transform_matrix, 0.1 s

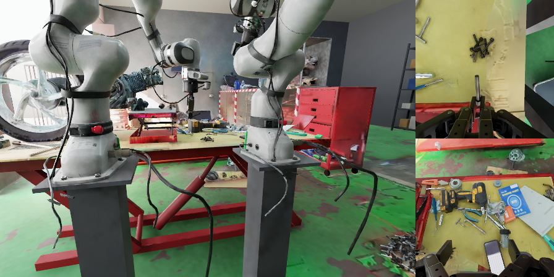R 349 -352 384, 46 1 -89, -1 -100 -2, 90. L 311 -56 126, -3 4 -100, -100 7 3, 10. Camera -685 87 233, 95 -22 -22, -23 -97 0
right matrix: 0.888 -0.011 0.459 0.349 -0.019 -1.000 0.012 -0.352 0.459 -0.019 -0.888 0.384; gripper: 0.090
left matrix: -0.072 -0.997 -0.029 0.311 -0.997 0.071 0.039 -0.056 -0.037 0.031 -0.999 0.126; gripper: 0.010

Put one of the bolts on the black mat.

left matrix: -0.068 -0.998 0.015 0.326 -0.989 0.070 0.130 -0.024 -0.131 -0.006 -0.991 0.191; gripper: 0.000
